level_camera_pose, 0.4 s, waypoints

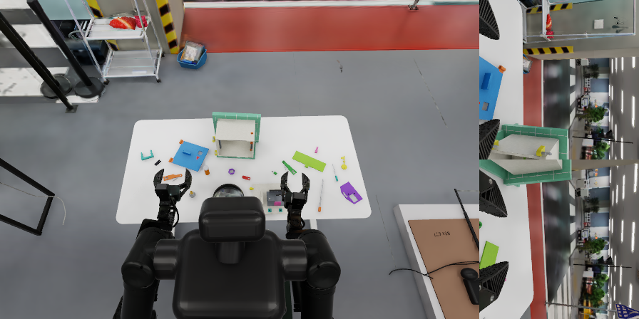R 233 1083 535, 14 14 98, 99 -2 -14, 58. L -290 1075 568, 1 15 99, 100 0 0, 94. Camera 1256, -1 87 49, 100 1 0
R558771384514514598599498486058 L428769392501515599600500500094

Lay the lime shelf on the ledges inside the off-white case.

R577797403540547579589500455035
